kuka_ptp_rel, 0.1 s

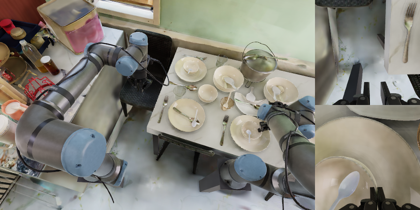R joints -110 -77 -140 -59 102 -26, 241 -555 65, -2 23 -97, 8 -97 -23, 5. L joints -105 -88 -103 -89 91 1, 375 149 233, -14 4 -99, -27 -96 0, 19. Camera -177 30 1049, 49 2 -87, 5 -100 0

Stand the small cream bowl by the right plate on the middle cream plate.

R: PTP_REL {A1 0.01, A2 -0.10, A3 -0.17, A4 0.28, A5 -0.03, A6 0.02}
R: GRIP(23.6)
L: GRIP(19.0)
